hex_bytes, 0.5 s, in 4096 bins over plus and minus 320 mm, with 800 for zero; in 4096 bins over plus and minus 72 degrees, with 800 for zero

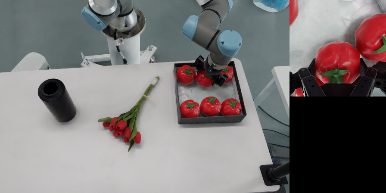R 270 927 592, -1 98 18, -74 -13 66, 77. Camera 973, 1 88 47, 100 -1 0

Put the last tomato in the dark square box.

7C9837813800800800925
